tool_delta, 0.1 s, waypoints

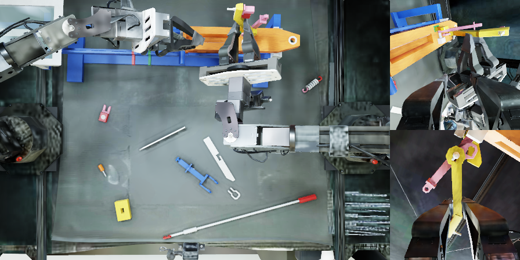R 91 548 209, 10 17 98, -88 48 1, 10. L 0 545 177, 91 40 6, 41 -91 -10, 30. Camera 839, 0 100 2, 100 0 0

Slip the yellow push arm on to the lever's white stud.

R502515501505500467490 L500499500501501500501
